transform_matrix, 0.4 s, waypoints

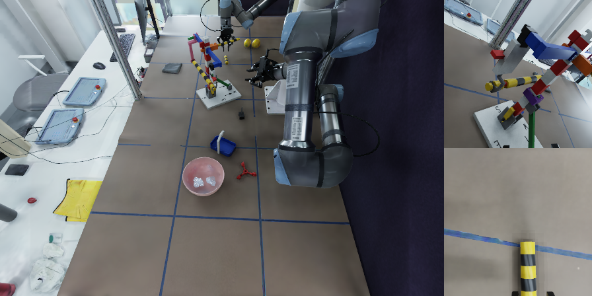R 401 -460 85, -2 21 -98, 99 16 2, 32. L 270 153 307, 72 -50 -48, -15 -79 59, 43. Camera 360 1117 1016, 3 -58 -82, -100 -4 -2
right matrix: -0.160 0.987 -0.018 0.401 0.965 0.160 0.207 -0.460 0.207 0.016 -0.978 0.085; gripper: 0.032
left matrix: 0.677 -0.148 0.721 0.270 0.354 -0.793 -0.495 0.153 0.646 0.590 -0.485 0.307; gripper: 0.043

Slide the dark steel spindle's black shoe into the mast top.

left matrix: 0.793 0.050 0.607 0.240 0.142 -0.984 -0.105 0.130 0.592 0.169 -0.788 0.113
